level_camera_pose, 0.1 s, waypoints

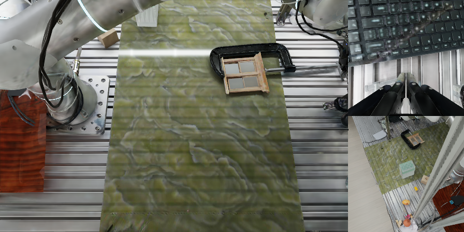R 600 790 450, 34 93 -14, 0 -15 -99, 0. Camera 818, 0 94 35, 100 0 0
R650698362534593486500485401000

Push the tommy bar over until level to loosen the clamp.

R650697362535593487499486401000
